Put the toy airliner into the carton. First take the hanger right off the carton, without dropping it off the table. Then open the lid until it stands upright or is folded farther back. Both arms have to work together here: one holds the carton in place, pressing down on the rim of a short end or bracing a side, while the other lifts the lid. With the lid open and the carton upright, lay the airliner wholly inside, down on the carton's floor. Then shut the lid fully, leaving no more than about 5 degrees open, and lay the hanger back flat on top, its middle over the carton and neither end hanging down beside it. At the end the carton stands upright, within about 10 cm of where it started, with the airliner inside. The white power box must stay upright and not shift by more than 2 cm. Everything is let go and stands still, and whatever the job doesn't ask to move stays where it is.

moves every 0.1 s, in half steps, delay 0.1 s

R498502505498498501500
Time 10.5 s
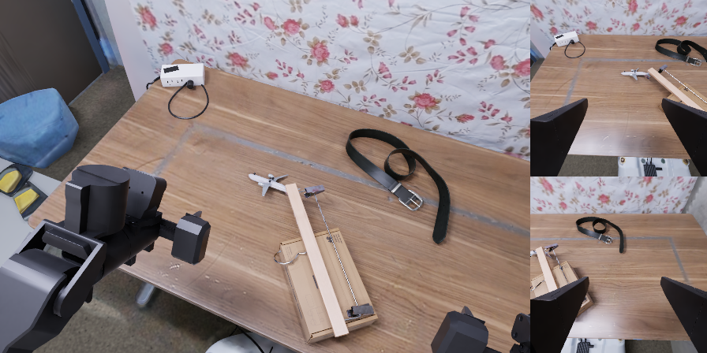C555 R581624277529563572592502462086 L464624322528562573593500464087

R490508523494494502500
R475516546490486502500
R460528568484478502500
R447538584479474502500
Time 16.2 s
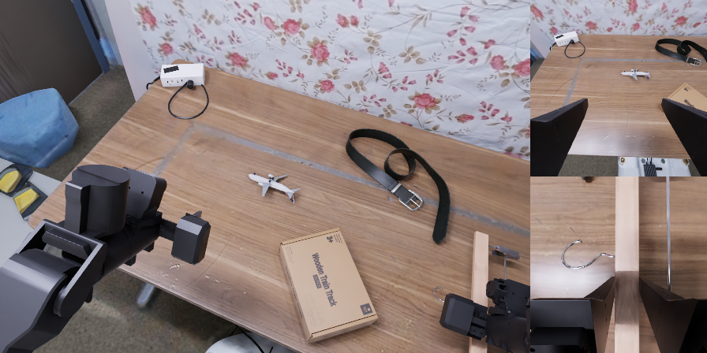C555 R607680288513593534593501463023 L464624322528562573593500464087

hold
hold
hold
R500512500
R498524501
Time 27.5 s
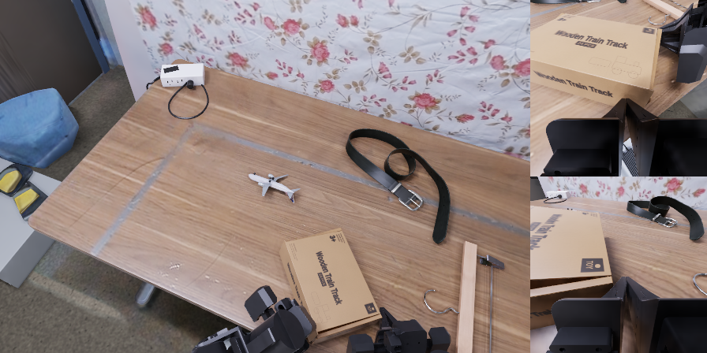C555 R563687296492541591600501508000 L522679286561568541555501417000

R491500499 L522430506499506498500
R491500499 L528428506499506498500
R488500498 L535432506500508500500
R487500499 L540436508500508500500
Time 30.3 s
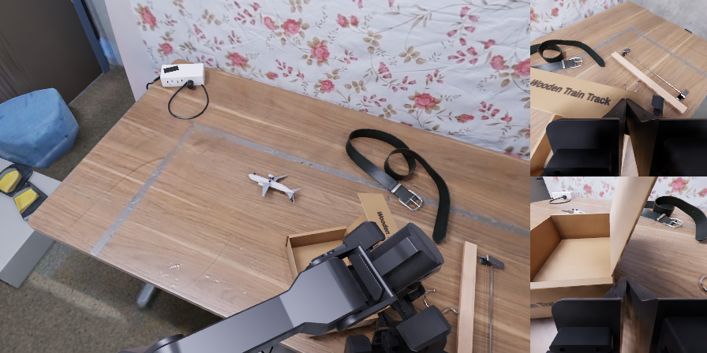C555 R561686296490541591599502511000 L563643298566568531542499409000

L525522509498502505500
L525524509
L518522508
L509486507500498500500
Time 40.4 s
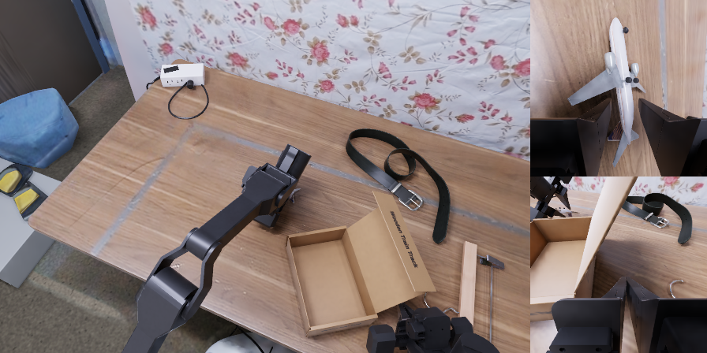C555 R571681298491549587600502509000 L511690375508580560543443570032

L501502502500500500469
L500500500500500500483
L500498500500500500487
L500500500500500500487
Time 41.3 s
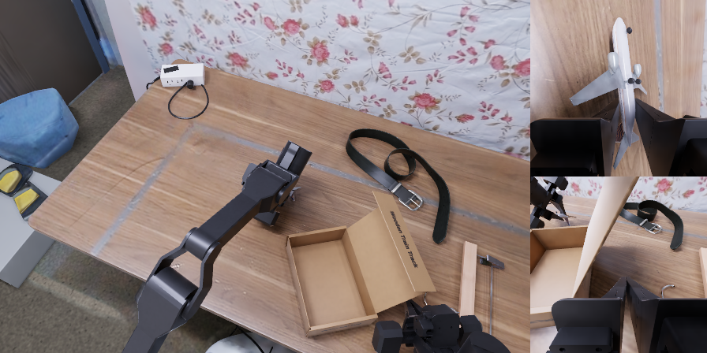C555 R574675299494546589600502505000 L511686375509580560543443570014

R535430507513512501500 L503400475510500494490
R538430509513510501500 L503402475509500494490
R522458506509506501500 L502444484
R505486502 L500480496
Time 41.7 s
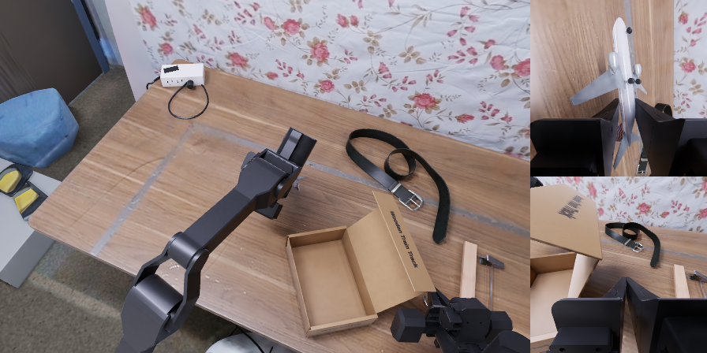C555 R581662301502539592600502497000 L513668370512576564541437566014

R498500501
hold
hold
hold
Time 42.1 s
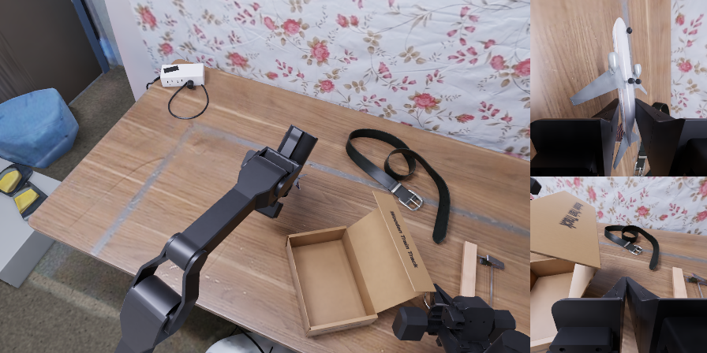C555 R581661301502538593600502497000 L513667370512576564541437566014

L502500495498504501490
L515504479496514506490
L530510458489530511490
L546514437484546515490
L555516418483558516490
L558514402481566518490
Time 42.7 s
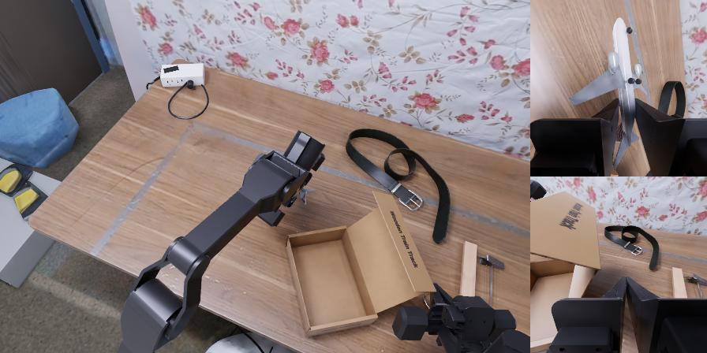C555 R581661301502538593600502497000 L519669361520582554560446559014

L559512388481572516490
L555508379479576513490
L549504375480578510490
L540500374481576507490
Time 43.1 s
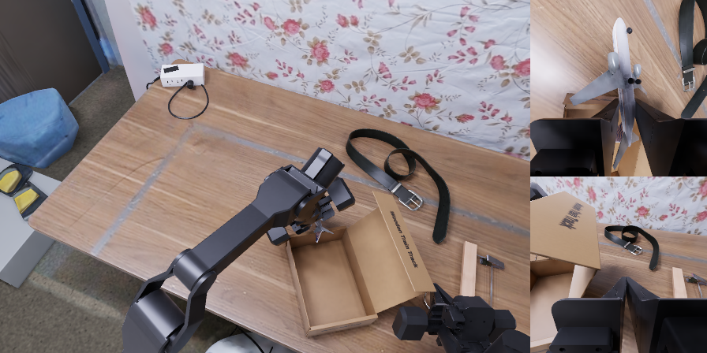C555 R581661301502538593600502497000 L530671338533590528587460528014

L534496381484570502490
L526494393485562500490
L518492411488550496490
L510492434490538497490
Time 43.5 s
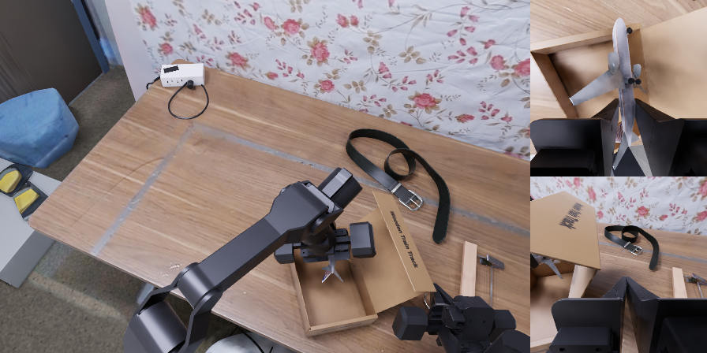C555 R581661301502538593600502497000 L537670315539592500592462490014

L506494461495522498490
L502496484499510498490
hold
hold
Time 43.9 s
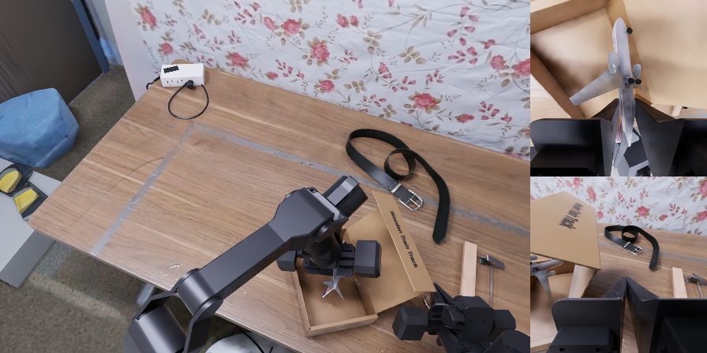C555 R581661301502538593600502497000 L538668308539592492589460479014

hold
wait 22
L498510501
L494522500
L496524500
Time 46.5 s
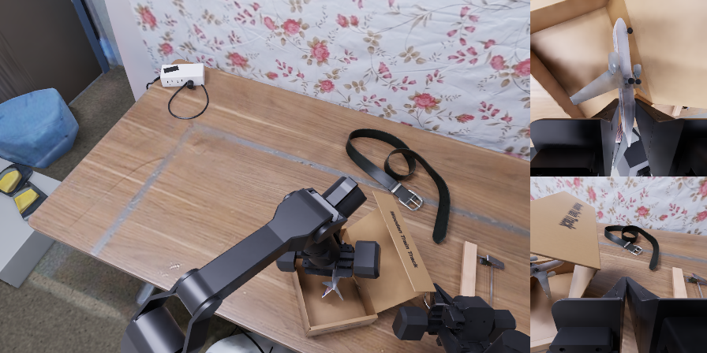C555 R581661301502538593600502497000 L537670308540591492589460478014

L498524501499500503490
L500524500500500504490
L500530500
L499532498501502504490
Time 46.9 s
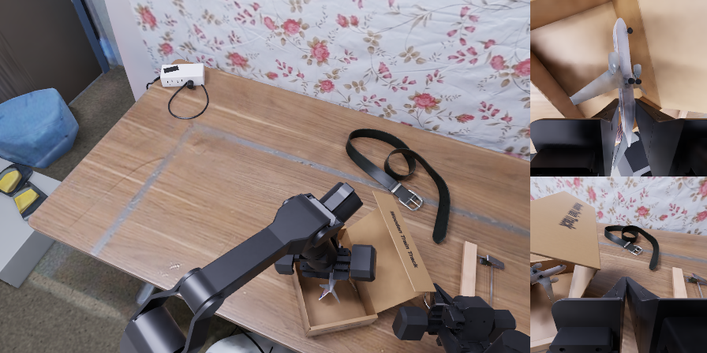C555 R581661301502538593600502497000 L537674308538592492589461479014

L499524498
L499524498501500504490
L500528500500500506490
L500532500500500506490
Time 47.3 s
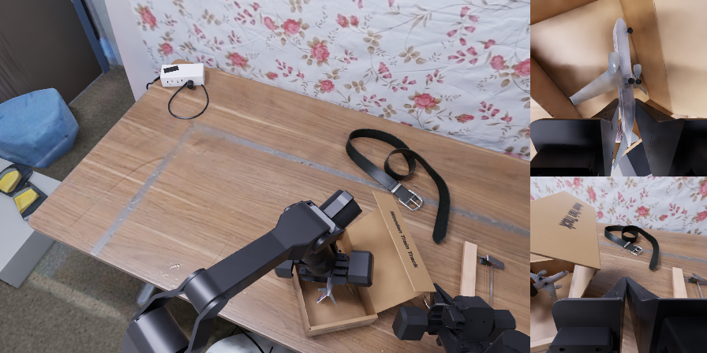C555 R581661301502538593600502497000 L537680308536593492590463477014

L500530500
L499524498501500504490
L500518500
L502510499
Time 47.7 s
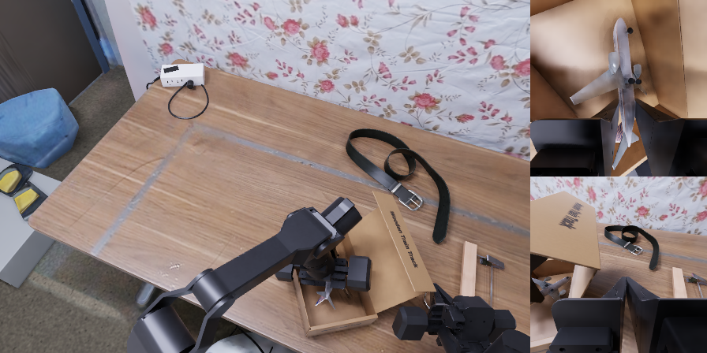C555 R581661301502538593600502497000 L536685308534594493591465477014

L500506500500500500516
L499504498498500501516
L499502498498500501515
hold
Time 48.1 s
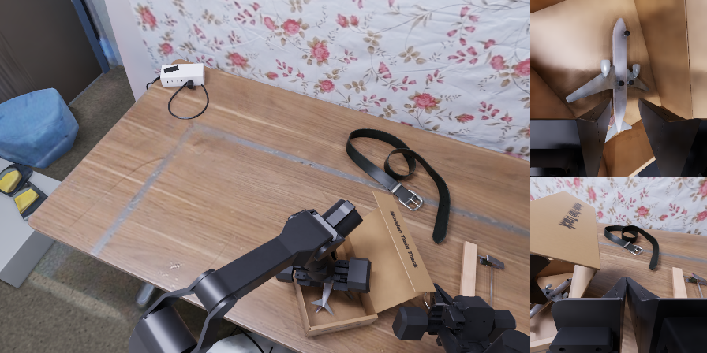C555 R581661301502538593600502497000 L537686308533594493591466477030

hold
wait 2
L498472501
L500440500
L484408498499500492523
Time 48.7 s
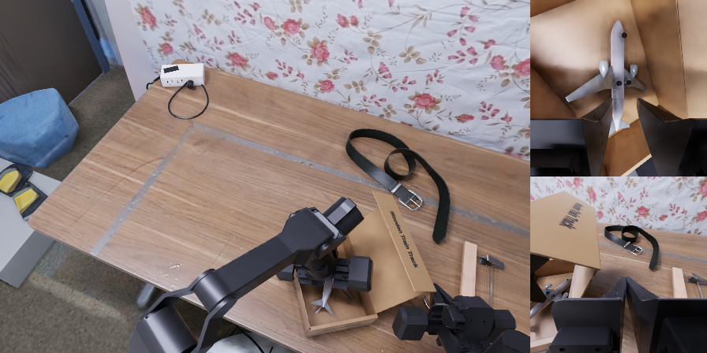C555 R581661301502538593600502497000 L537683308533594493591466477027

L468392496496500484523
L478432498497500488511
L493476499
hold
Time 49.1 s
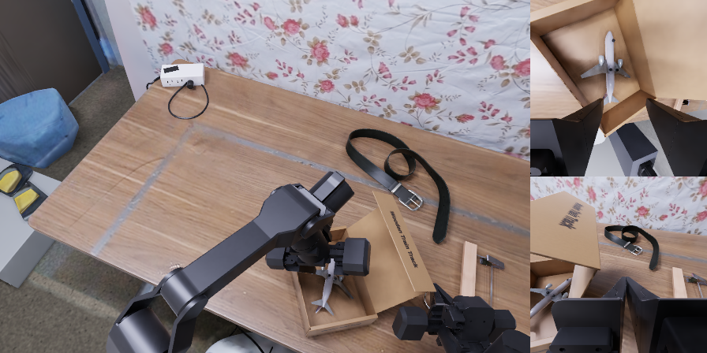C555 R581661301502538593600502497000 L533667308540591491589459478050

hold
hold
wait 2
L491498506502502499500
L468492522508502499500
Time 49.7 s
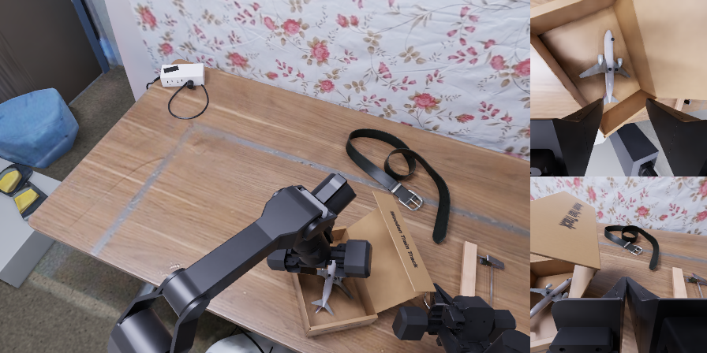C555 R581661301502538593600502497000 L533667308539592491589460478049

L435480543514504499500
L405470559522508500500
L379468563527510502500
L364468559530512505500
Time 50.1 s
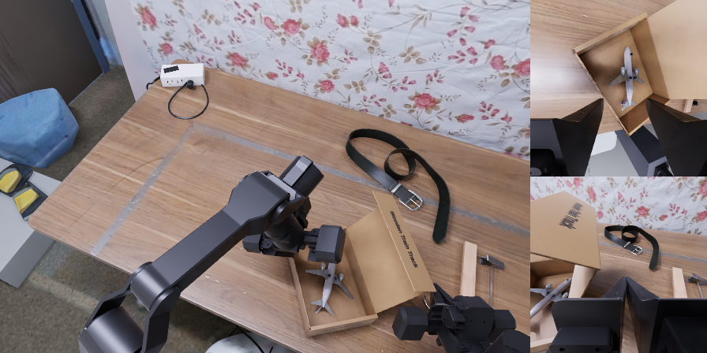C555 R581661301502538593600502497000 L518663317540592499587462470049

L358470548531512507500
L358474537528512510500
L367478523526510511500
L387484513522508511500
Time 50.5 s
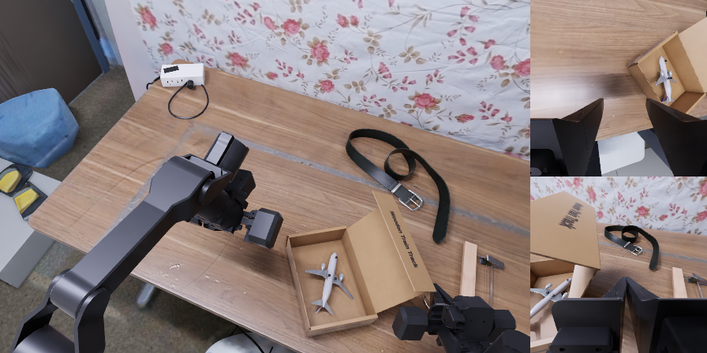C555 R581661301502538593600502497000 L490657326536592514586473456049

L413488504516506509500
L449494501509506507500
L480496499503504503500
L496500500
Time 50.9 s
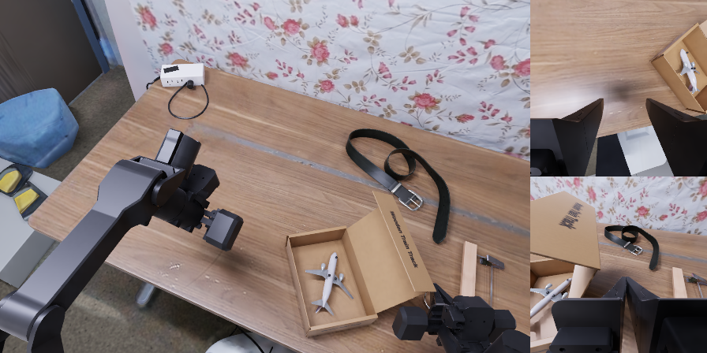C555 R581661301502538593600502497000 L475655328532592522585482450049

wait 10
R488500498500496500500
R479498496500494500500
R470496495500492500500
R468494496500492500500
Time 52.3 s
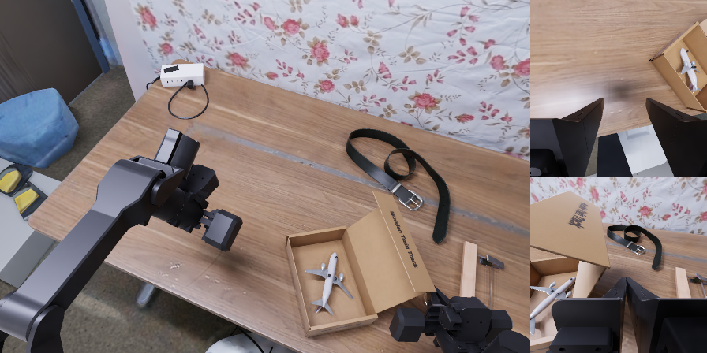C555 R579661301500538593600503499000 L475655327532592521585482450049

R479498496
R479498496500494500500
R474496495500494500500
R469496493502492499500
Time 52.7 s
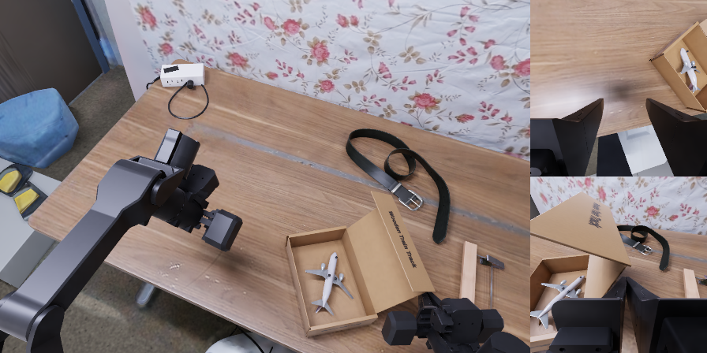C555 R574661300496538592600503503000 L475655327532592521585482450049

R469498493500492500500
R479498496499494498500
R477496496499494498500
R474498495497492499500
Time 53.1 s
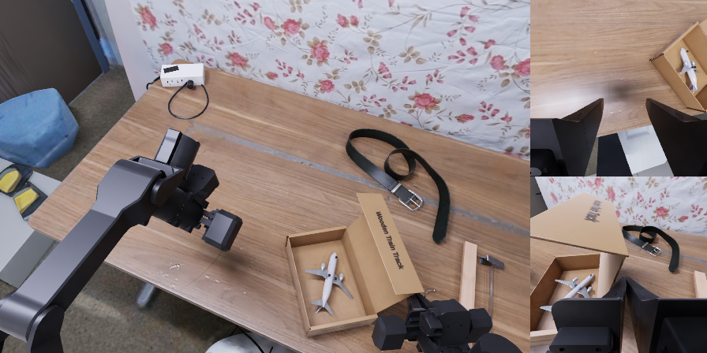C555 R568660299492538592600502508000 L475655327532592521585482450049

R470496495497492499500
R470498495498492501500
R467496494498492501500
R469496493497492499500
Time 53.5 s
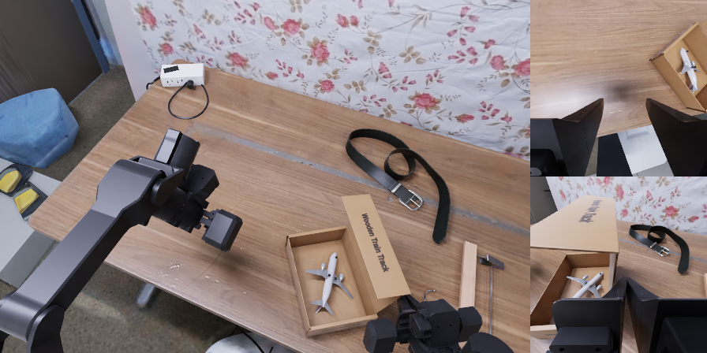C555 R563660298487540591599502513000 L475655327532592521585482450049

R469498493497492499500
R474498495499492498500
R474500495497492499500
R472506494496492500500
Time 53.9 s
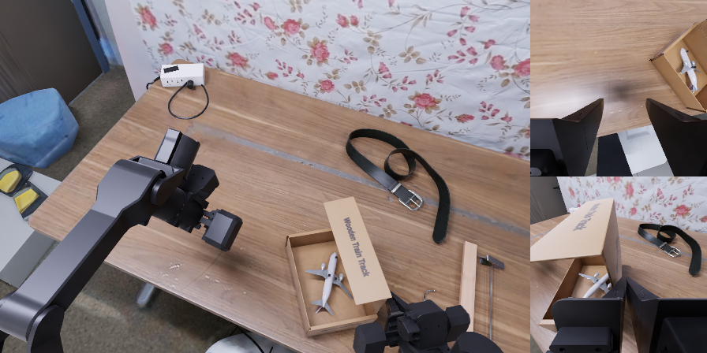C555 R557659297482541589598502519000 L475655327532592521585482450049

R470508495495492498500
R470506495495492498500
R472508494495492498500
R472506494495494498500
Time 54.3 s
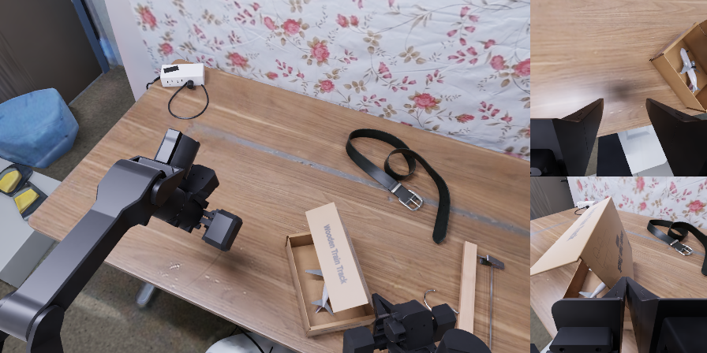C555 R551661296477545587597502524000 L475655327532592521585482450049

R474506495495494498500
R475510497493492499500
R478516500493492499500
R477520501492490497500
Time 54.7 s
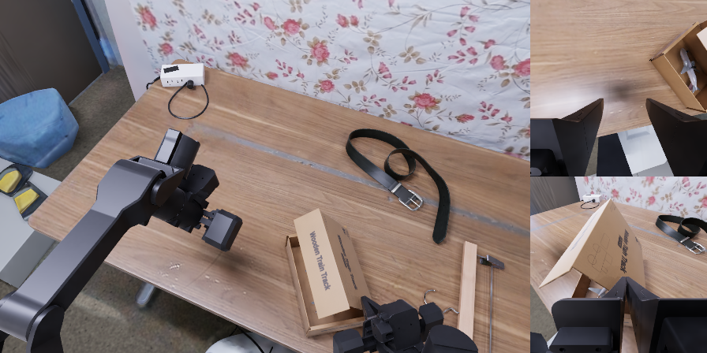C555 R546663295474549583596502528000 L475655327532592521585482450049

R483514500495492498500
R485514500495492498500
R478516500492492497500
R476522499490490497500
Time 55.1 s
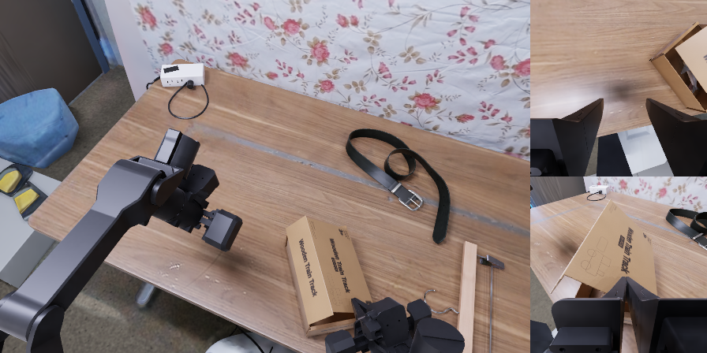C555 R542666295470553579594502534000 L475655327532592521585482450049

R483514500495494498500
R489518500494494496500
R489522500490492496500
R491524499490492496500
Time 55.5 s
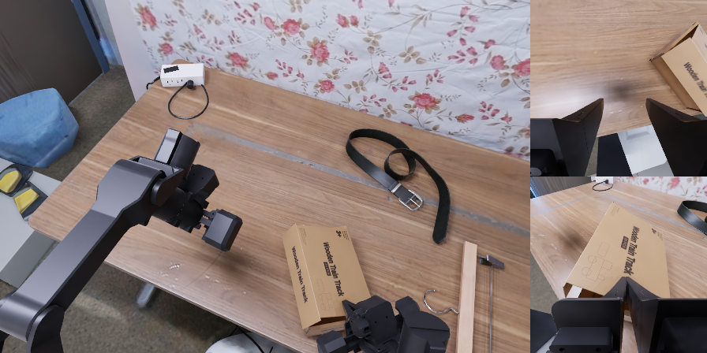C555 R539670295467558575592502538000 L475655327532592521585482450049

R488526498490492496500
R488526498489492494500
R490524497490492496500
R494526500486488493500
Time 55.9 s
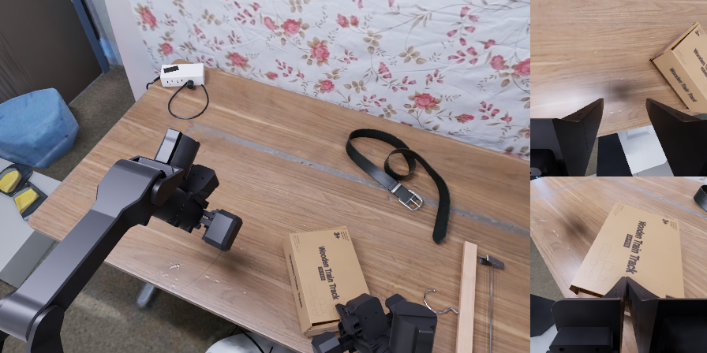C555 R537675294465565568590502544000 L475655327532592521585482450049

R496530500483486490500
R496518501488490492500
R500506500495496498500
R499506498
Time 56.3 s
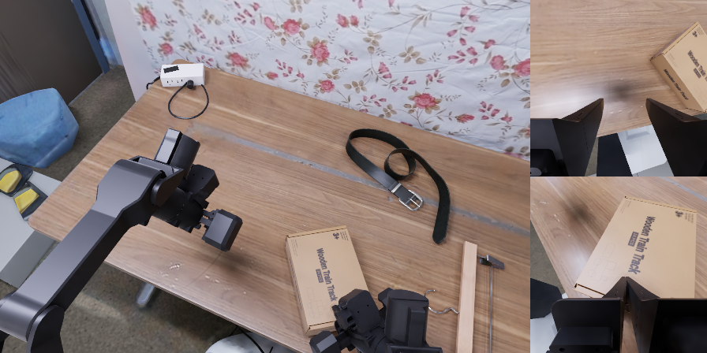C555 R536678295464571560586502550000 L475655327532592521585482450049

R499480498499500498520
R500456496497502499520
R522426502497504499540
R548412507495506498524
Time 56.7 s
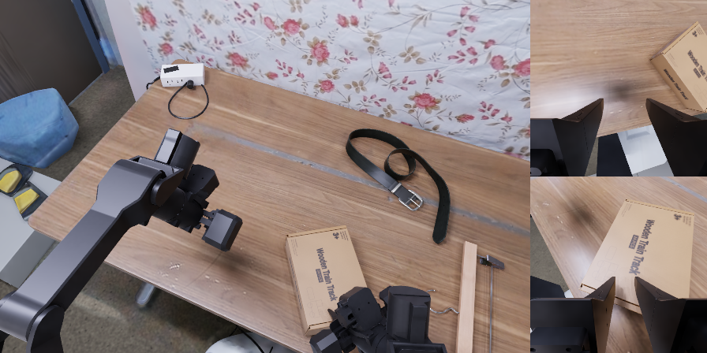C555 R537673294464573559587502550027 L475655327532592521585482450049

R536444505497504497514
R512482502
hold
hold
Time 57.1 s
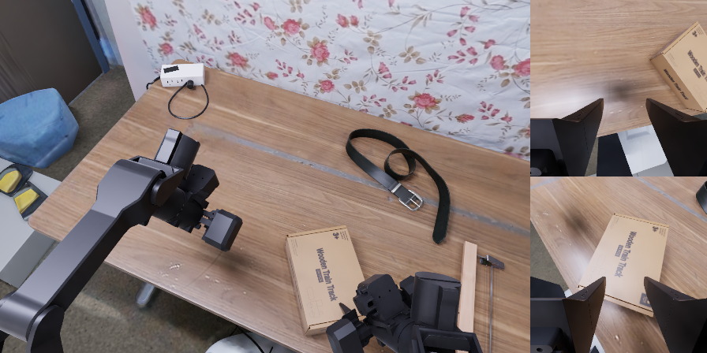C555 R542664295467574558588502548045 L475655327532592521585482450049

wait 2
R528508506496512500500
R602528519482540499500
R694554522468572496500
R758572500459596495500
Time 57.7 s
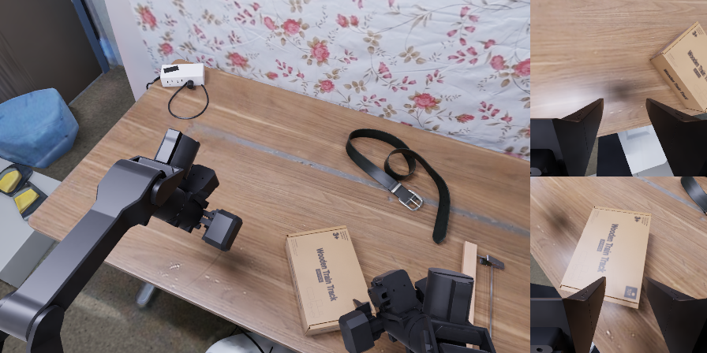C555 R549666297473577558592504539045 L475655327532592521585482450049

R768580464460600497500
R730568440467586498500
R649546447478556498500
R561518474489524500500
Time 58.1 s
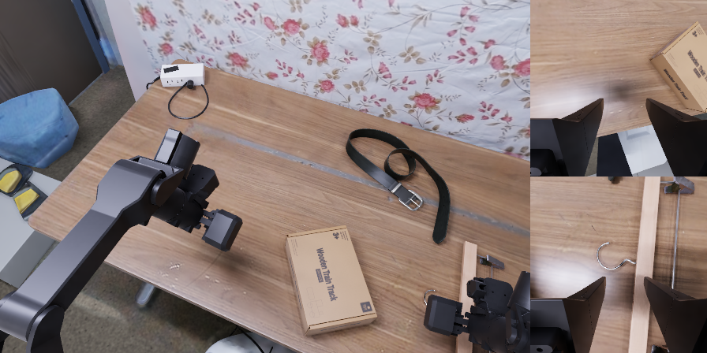C555 R603682290511592538595502469045 L475655327532592521585482450049

R511502496
hold
hold
hold
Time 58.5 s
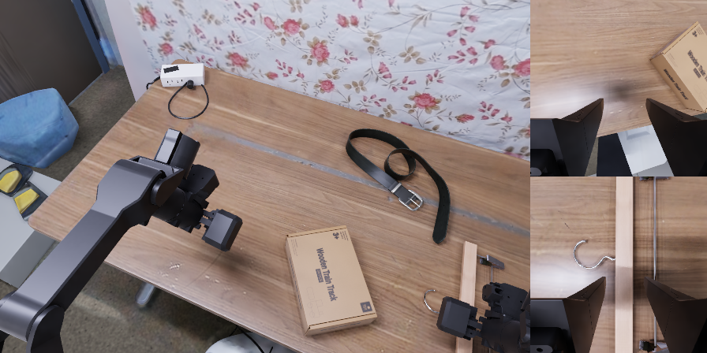C555 R607684288513593534593501463045 L475655327532592521585482450049

hold
R501512502
R501526502
R501530502500502500500
R501528502
R503528501
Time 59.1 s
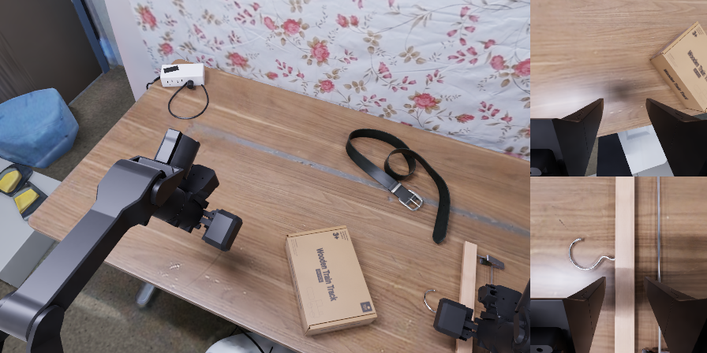C555 R607688288513593534593501463045 L475655327532592521585482450049

R500530500
R499522498
R499514498
R500504500500500500460
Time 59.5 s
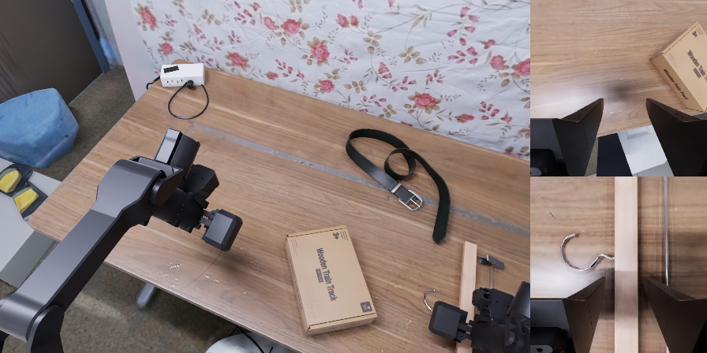C555 R607693288513593534593501463045 L475655327532592521585482450049

R500502500500500500460
R500500500500500500469
R500502500500500500478
R502500499499500498478
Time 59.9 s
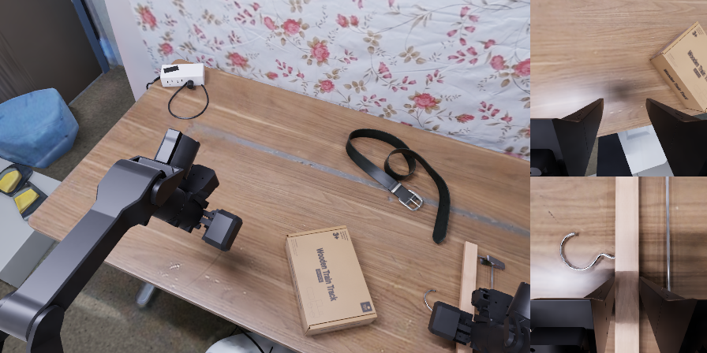C555 R607693288513593534593501463023 L475655327532592521585482450049

R500500500500500500478
R500466500
R500432500
R484402509
R464394517
R452392519
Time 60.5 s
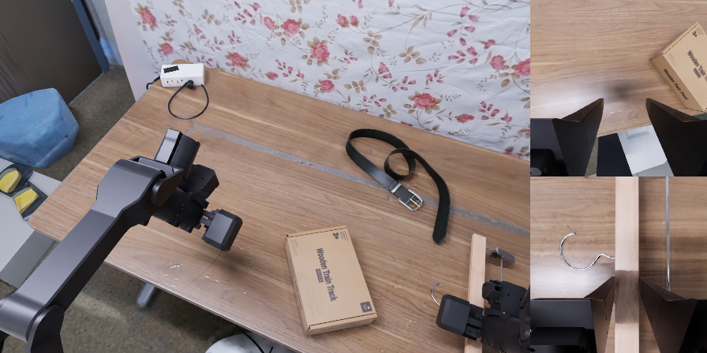C555 R605680289513593534593501463023 L475655327532592521585482450049

R455392518
R476432510
R493476503
hold
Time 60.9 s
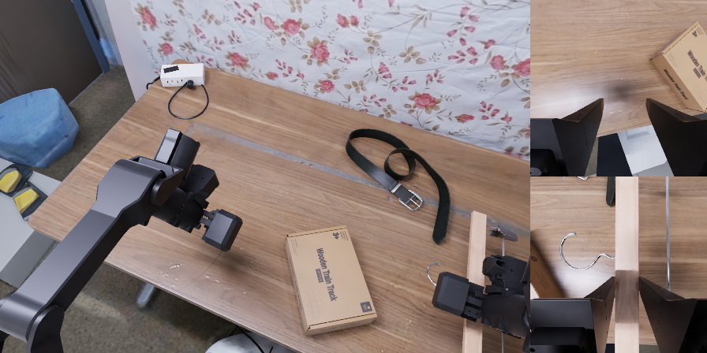C555 R598663292513593534593501463023 L475655327532592521585482450049

hold
hold
R485500510499496498490
R442504532499484498490
R382510556500470500490
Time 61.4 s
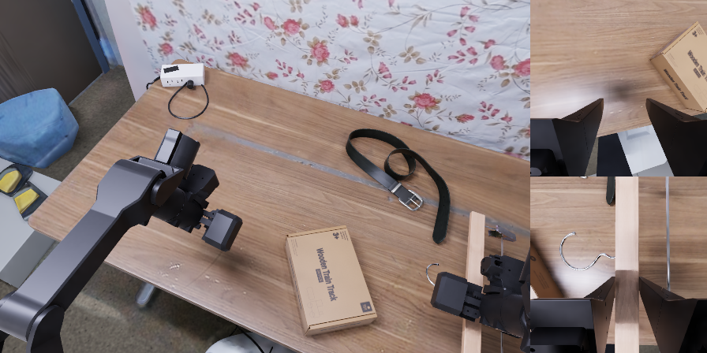C555 R598664292513593534593501463023 L475655327532592521585482450049

R332516565500458500490
R299520559500452500490
R290520541500450500490
R302518521500452500490
